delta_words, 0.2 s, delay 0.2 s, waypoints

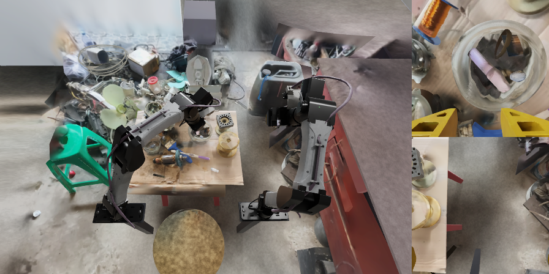R 309 665 461, -2 87 48, 100 1 3, 94. L -29 826 549, 9 93 36, 65 22 -73, 31. Camera 988, 2 87 50, 100 -2 0

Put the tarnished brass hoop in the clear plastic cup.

R right 0 L right 20 down 15 away 2 tipnear 1 cw 13 tipleft 1 close 1
